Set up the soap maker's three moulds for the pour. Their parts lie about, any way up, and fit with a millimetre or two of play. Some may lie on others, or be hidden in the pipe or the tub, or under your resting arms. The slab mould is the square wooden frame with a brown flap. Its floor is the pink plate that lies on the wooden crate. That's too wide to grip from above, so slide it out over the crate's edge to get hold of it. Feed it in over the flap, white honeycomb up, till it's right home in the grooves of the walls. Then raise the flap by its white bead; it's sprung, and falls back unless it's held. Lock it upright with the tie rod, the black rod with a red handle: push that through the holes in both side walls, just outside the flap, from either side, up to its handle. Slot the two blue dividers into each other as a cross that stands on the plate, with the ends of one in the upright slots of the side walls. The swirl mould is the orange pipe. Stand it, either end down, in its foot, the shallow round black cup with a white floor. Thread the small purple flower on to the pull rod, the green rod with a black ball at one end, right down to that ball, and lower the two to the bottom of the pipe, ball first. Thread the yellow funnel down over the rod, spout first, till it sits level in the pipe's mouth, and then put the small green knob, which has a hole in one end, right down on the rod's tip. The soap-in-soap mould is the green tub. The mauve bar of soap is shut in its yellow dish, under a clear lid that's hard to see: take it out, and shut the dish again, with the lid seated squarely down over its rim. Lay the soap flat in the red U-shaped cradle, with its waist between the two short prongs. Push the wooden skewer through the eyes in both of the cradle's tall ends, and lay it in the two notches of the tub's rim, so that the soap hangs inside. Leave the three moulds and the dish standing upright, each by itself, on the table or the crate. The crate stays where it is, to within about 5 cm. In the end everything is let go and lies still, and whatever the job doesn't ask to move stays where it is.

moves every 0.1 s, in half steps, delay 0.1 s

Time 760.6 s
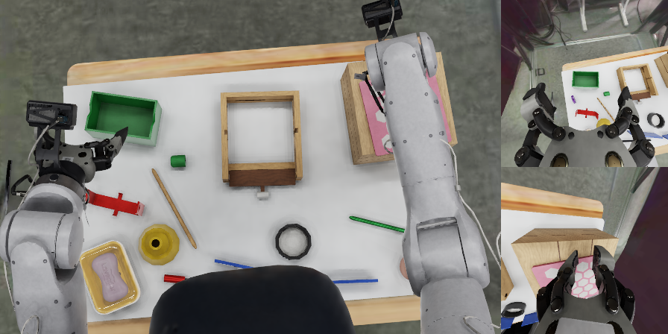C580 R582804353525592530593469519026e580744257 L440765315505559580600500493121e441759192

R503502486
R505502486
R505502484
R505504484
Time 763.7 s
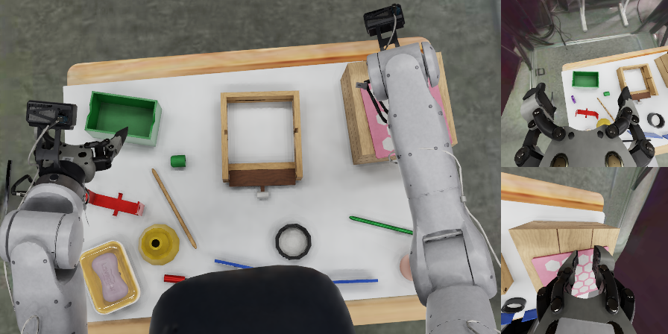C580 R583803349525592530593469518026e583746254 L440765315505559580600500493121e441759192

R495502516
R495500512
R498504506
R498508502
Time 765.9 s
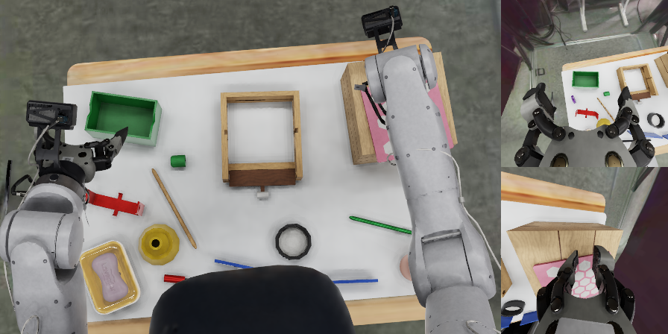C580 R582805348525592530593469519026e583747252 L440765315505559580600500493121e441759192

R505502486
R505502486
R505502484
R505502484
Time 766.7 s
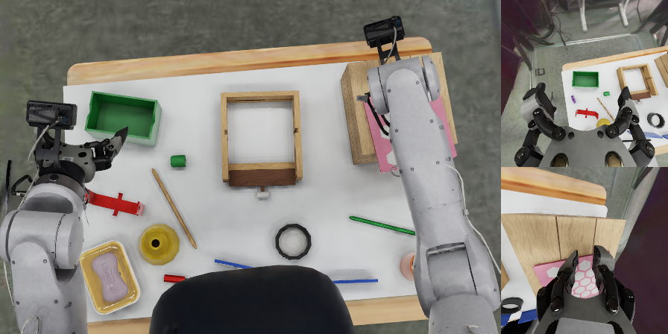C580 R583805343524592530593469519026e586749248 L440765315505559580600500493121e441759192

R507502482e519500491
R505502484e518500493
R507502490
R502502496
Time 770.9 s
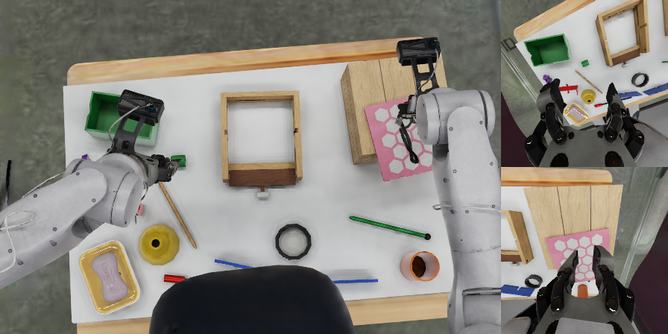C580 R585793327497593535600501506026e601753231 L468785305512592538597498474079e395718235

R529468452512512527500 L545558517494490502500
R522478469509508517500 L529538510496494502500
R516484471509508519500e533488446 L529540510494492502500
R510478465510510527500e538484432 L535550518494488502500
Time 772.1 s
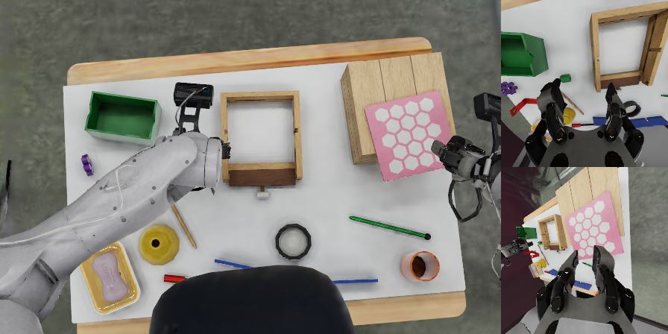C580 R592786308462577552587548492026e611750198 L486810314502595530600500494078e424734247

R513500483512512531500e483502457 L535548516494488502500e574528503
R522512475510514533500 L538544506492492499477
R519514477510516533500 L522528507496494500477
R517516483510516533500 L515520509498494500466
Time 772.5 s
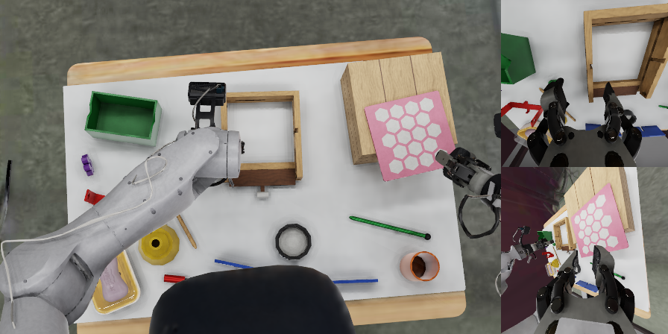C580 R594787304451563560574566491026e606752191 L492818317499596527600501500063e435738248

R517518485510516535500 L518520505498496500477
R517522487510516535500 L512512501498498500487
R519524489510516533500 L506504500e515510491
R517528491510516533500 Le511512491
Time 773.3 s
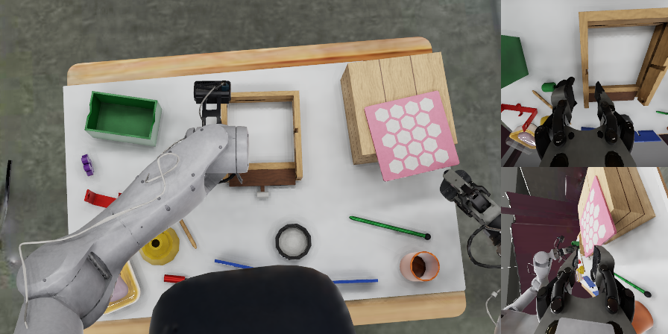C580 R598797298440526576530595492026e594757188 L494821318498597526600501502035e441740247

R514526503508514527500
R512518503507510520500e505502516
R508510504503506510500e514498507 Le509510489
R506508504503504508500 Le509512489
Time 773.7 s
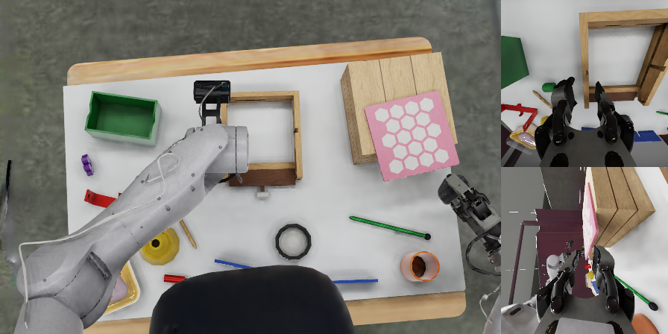C580 R600802297443512581513599495026e593759193 L494821318498597526600502502035e441740247

R506508504505506510500 L504502496
R506512504503506510500
R504508504503504510500 L498498502
R506508504505504512500e513498513
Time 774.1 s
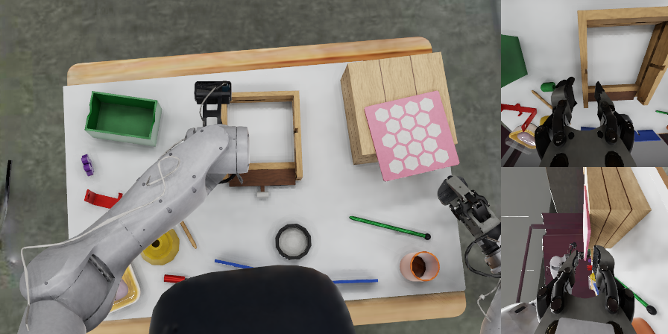C580 R601805297444505583504600497026e593759195 L494821318498597526600501502035e442741246

R506506506505506510500e515496513
R504506504 Le509510491
R504498506 Le509508491
R504496506 L502502498
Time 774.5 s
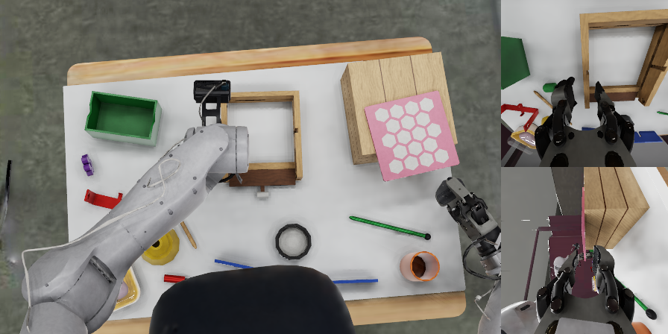C580 R601807297446501584499600498026e595759196 L494821318498597526600502502035e442742245

R504496506 L500500500
R504496504 L498498504
R502498502
hold
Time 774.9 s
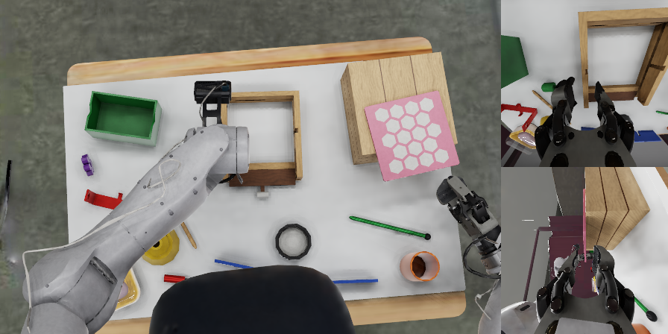C580 R601806297446501584500600499026e595759197 L494821318498597526600501502035e443742245

hold
hold
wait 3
R491500515 L500514502
R484498527 L502522504
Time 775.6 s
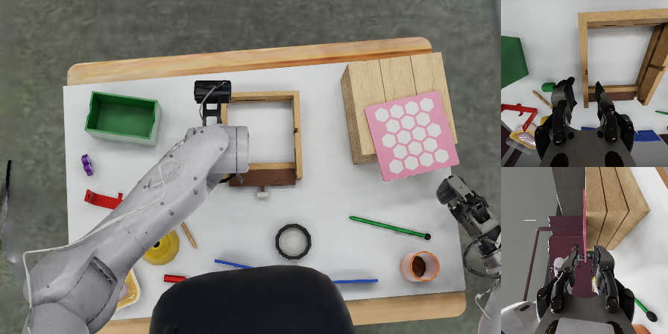C580 R601806298447501585500600499026e595759197 L494821318498597526600501502035e443742244

R480498529 L502524504
R483500523 L504518504
R487500517 L502514504
R491502509500498502500e512496507 L502508504
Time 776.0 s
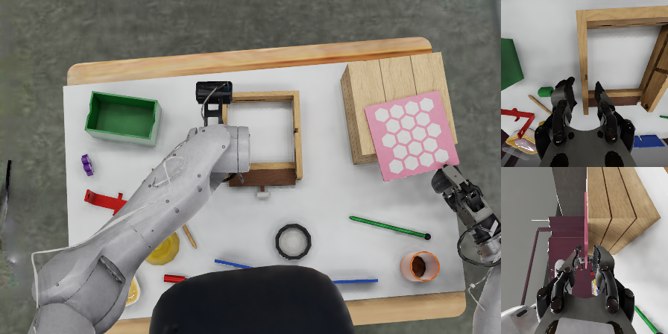C580 R599806303447501585500600499026e594759200 L495825319498597526600501502035e446743244

R492502507e512496505 L500508502
R492504507 L502508504e510508493
R489502509 L500510502
R489502511 L502512498
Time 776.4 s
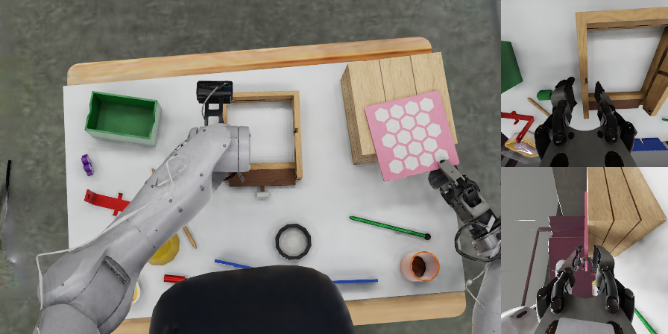C580 R597806305446500584500600500026e595759201 L495827319498597526600501502035e448743244

R489502509 L500510502
R494500506500500502474 L500504502502500500466
R496502502500500502474 L500500502502500500466
R496504500500500500486 L500500502500500500480
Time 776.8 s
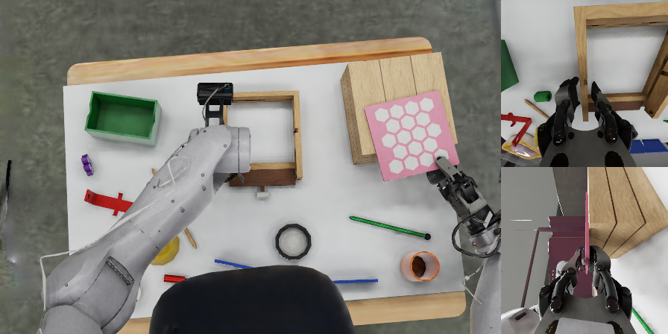C580 R597805307446500584500600500009e595759202 L495829319498597526600501502017e449744243

R496502498498500500495 L500500502500500500488
R496502498498498500495 L498500502500500500488
R498504496500498502495 L498500502500500500488
R498504498
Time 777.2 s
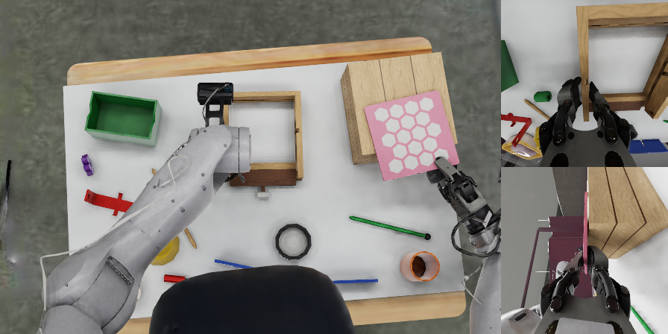C580 R596805307446500584499600500005e595759201 L495829319498597526600501502013e449744243

hold
hold
hold
R502472500 L498476502
R504444498 L496454504
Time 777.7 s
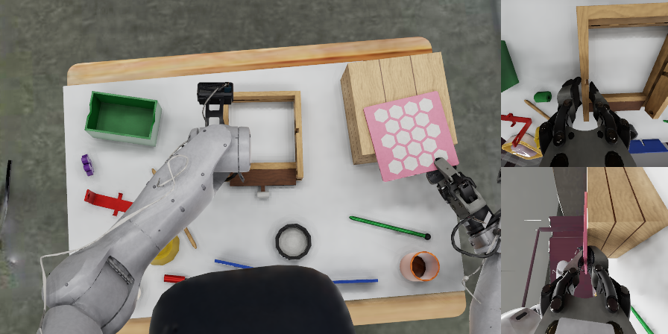C580 R596804307446500584498600499005e594759199 L494828319498597525600502503013e447744244

R479432483504498492495 L496434508504494494490
R450438469507494488495 L494428506505488490490
R434464460507490488495 L492450503505484488490
R436484462507490488495 L494474504505482486490
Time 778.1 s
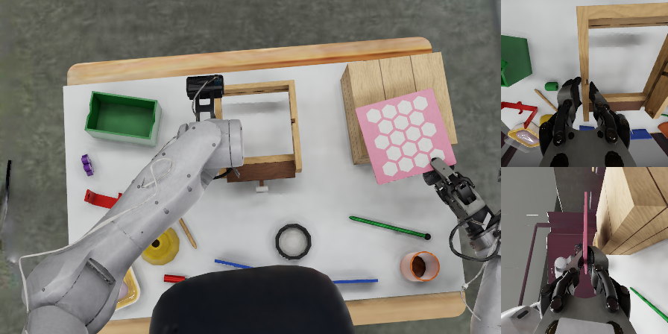C580 R590793303443501582505600502005e593758190 L493817320500596527600498509013e442743243

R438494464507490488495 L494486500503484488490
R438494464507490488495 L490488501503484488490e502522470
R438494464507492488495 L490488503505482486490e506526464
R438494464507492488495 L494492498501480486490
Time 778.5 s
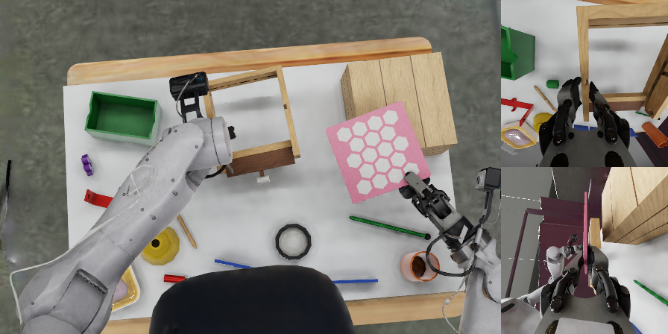C580 R577792296437504578514599507005e589756182 L490814321504595530597489521013e439746239

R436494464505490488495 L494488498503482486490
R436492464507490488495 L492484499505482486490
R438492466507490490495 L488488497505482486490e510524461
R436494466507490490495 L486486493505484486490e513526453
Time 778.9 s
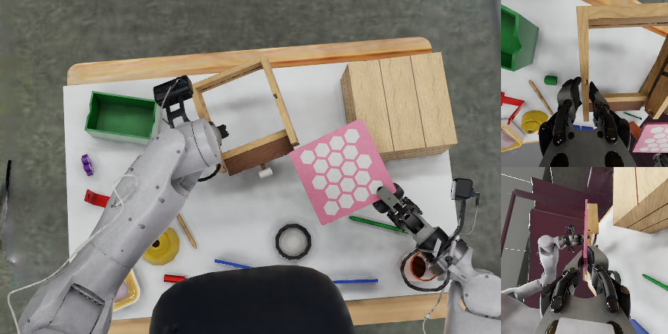C580 R564791289432507573523596512005e584754176 L487812320508594533592480534013e439750232

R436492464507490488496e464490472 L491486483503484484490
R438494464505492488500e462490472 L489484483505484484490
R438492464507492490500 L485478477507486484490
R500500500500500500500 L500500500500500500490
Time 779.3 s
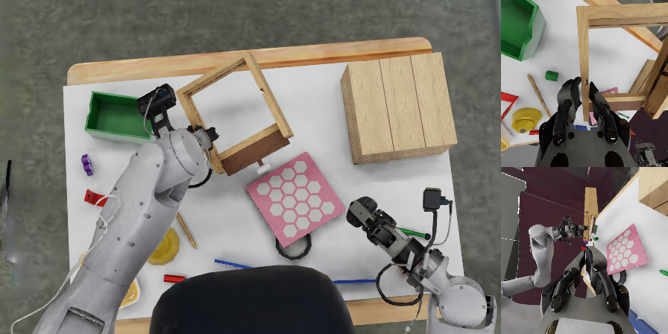C580 R551790283428510568531593519000e579753171 L485809317514592537585470543013e440754224

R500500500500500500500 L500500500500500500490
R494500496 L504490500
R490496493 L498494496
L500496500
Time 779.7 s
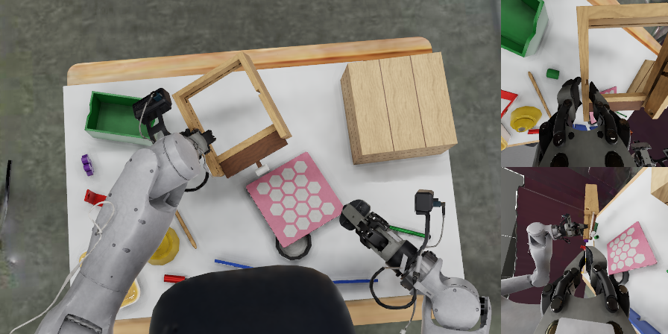C580 R549790282427511568532593520000e578752170 L484809317515592537584469544013e439755222

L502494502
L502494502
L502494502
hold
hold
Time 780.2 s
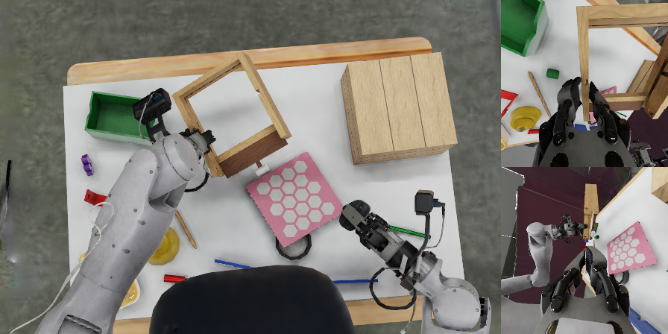C580 R549790282427511568532593520000e577752169 L484809317515592537584468544013e439755222

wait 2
R500526498486506499514
R498550496470512500507
R494556494466514500505
R493554492468512500500
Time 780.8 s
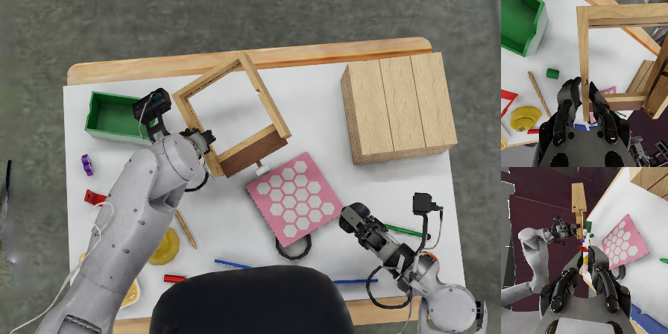C580 R550798281432523570533594501005e575752168 L484809317515591538584468544013e439755222

R495552492468512502505
R494554494468512502505
R492554494468512500507
R492554494466514500500
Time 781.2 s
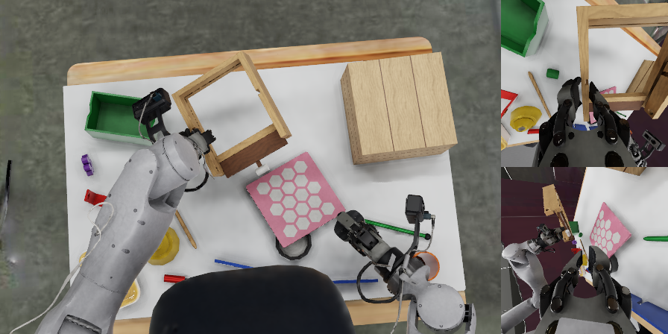C580 R550809279438538569532592478011e572751168 L484809317515591538584468544013e439755222

R494528500482508501500
R494520502486506501500
R496532500480508501500
R494532500480508501500
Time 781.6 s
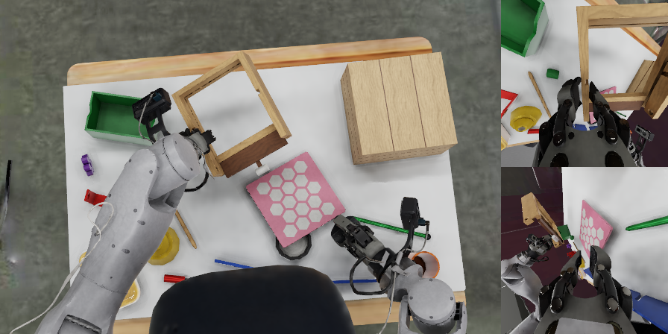C580 R549818278444551565530586458014e569752168 L484809317515591537584468544013e439755222

R494516502490504501500
R496512502492502499507
R496516500490504499507
R496516502490504501505
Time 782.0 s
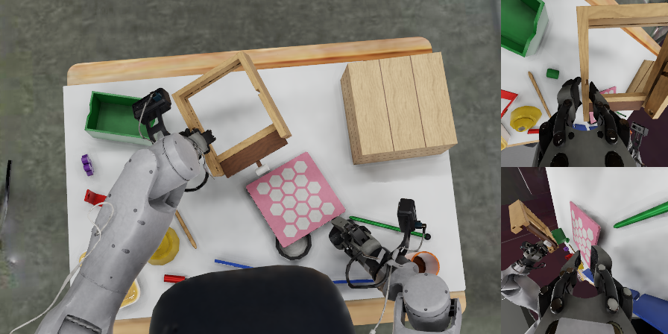C580 R549822278446557562528582450020e567753170 L484809317515591538584468544013e439755222

R496514502492502501500
R496512502492502499500
R494512500492502499500
R494510502494502502500
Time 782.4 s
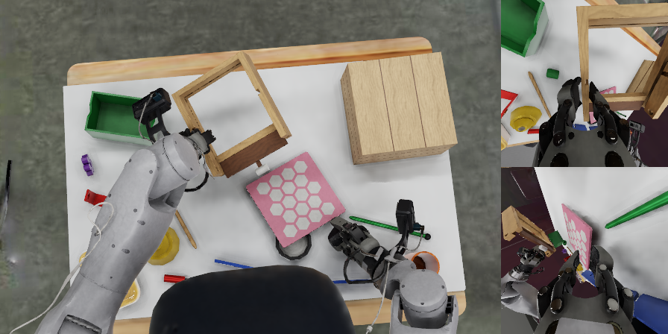C580 R549825277447561560527578444021e567753171 L484809317515591538584468544013e439755222

R496508502494502502500
R498504502
R498500504
R498500504
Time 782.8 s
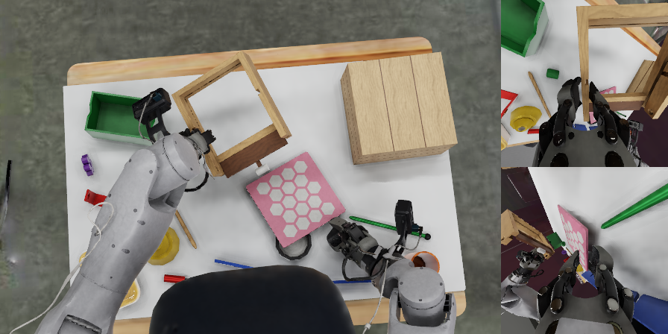C580 R549826277448562559526577442021e566754171 L484809317515591538584468544013e439755222

hold
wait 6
R494504506
R487510511502500498500
R487512515
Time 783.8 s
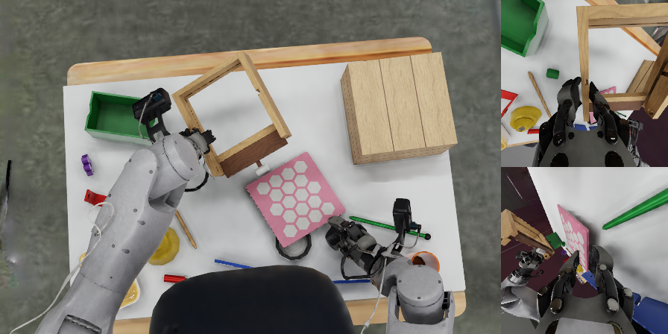C580 R548827278447562558526577442021e566754172 L484809317515591538584468544013e439755222

R485512515
R487512517
R487510517
R489506515
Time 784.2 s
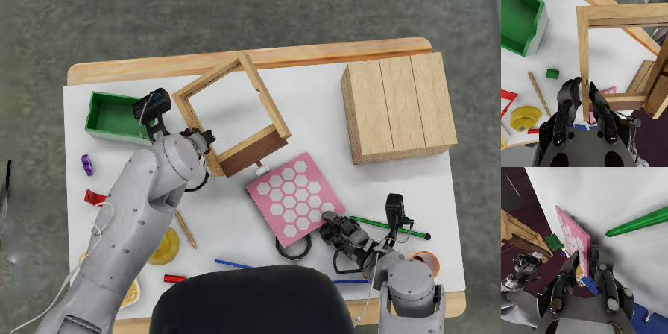C580 R545829281448562559527577442021e565756175 L484809317515591538584468544013e439755222

R491502515
R495488512506500500500
R500476506512500503500
R500470504516502503494
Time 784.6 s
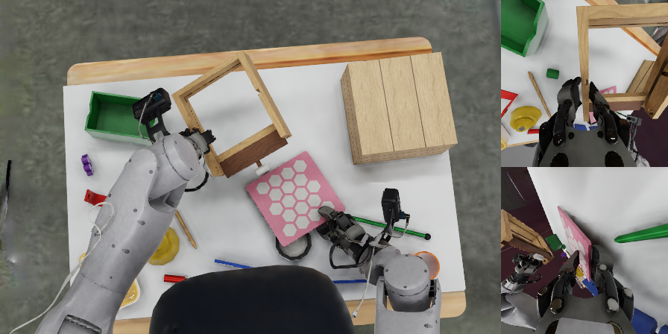C580 R543828283447560560527579445021e565756176 L484809317515591538584468544013e439755222

R502474500516502503493
R500474502516502505492
R502478502516502505495
R500476504516502503495
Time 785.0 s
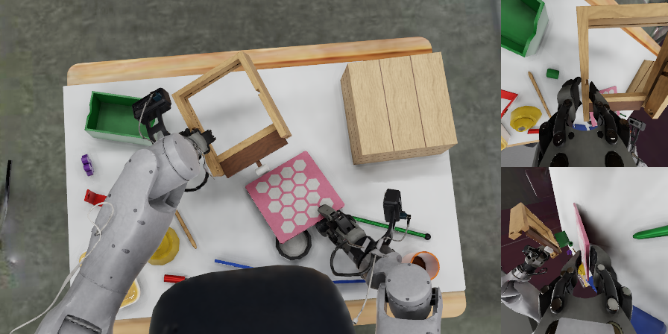C580 R543822284445550567524586455013e564755174 L484809317515591538584468544013e439755222

R498478504516502503500
R500486502510502503489
R502498500502502502490e508498497
R504502498500502500495e510500497
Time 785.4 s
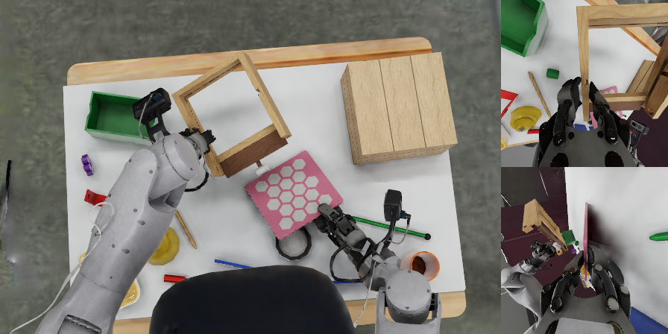C580 R542819285445543571522590462005e564754173 L484809317515591538584468544013e439755222

R502502498500500500495
R500500498500500500495
hold
hold
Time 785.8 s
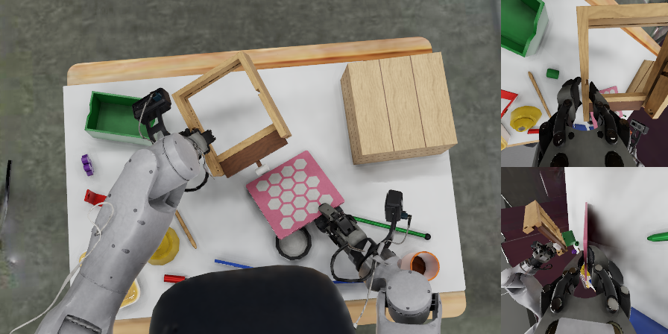C580 R542819285445543571522590462005e565754172 L484809317515591538584468544013e439755221

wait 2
R501472488506496498495 L488494505508496495490
R500444476514494497495 L475486510517494489490
R499444478514494499495 L474490504513494489490
R498454464518490499495 L470490504515492487490e519514449
R499450452528486496495 L467482510521490485490e526516440
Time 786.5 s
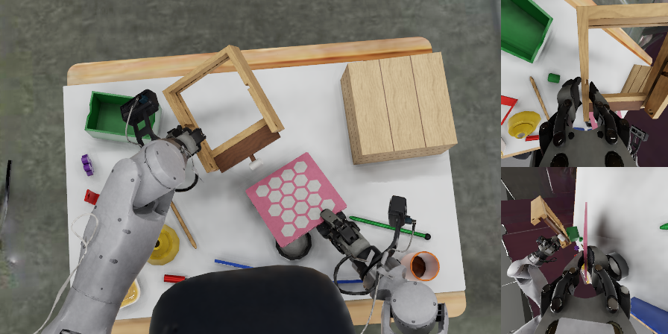C580 R542810281442537573524593472005e566751167 L480806319520586547580458542013e439757215

R504474464516490497495 L476492502513490489490
R504474466516490497495 L480492497511490489490
R503454460526486496495 L478482497517488485490
R501448454528482496495 L475480482515482483490
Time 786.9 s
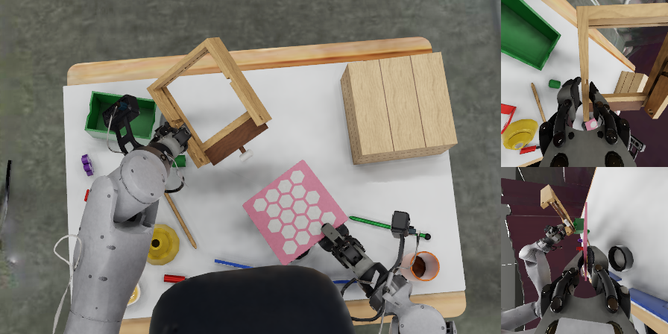C580 R542802273437526573528595490005e569746161 L475802320524578558573446542013e443759205

R500448462528482494495 L482482471509478481490
R499450480526482494495 L495486456503476482490
R497452492526480494495 L499490446499474486490
R493462518528480494495 L520500441488480495490
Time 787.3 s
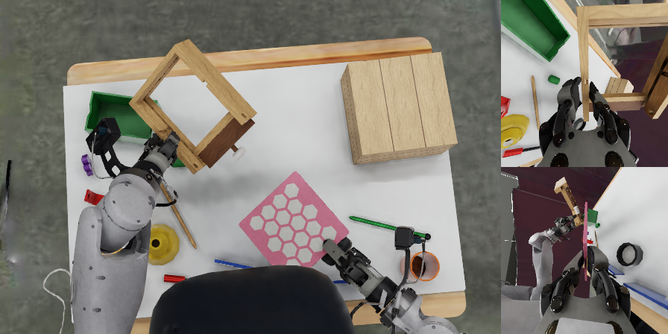C580 R541792266428515568532594513005e574743158 L471798314522571567559436549013e448759194

R492474538526480496495 L533508446480488503490
R494484534518488497495 L536504468486498503490e539496492
R494496534512492497495 L527502482492500503490e542496497
R494504534508494499495 L519506483492498501490
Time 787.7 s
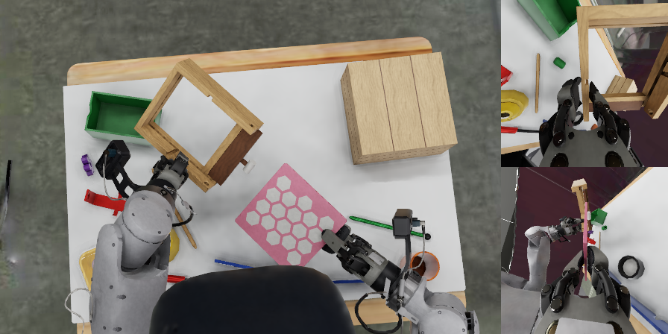C580 R539788272421507560532589531005e579748165 L476800305515579560555443561013e455758188

R496502536506494500495 L519506485492500501490
R496500528506496500495 L517504487494500502490
R496500524506498498495 L513502491496500502490e534494498
R497500520e515510519 L510502493496500502490e542494497
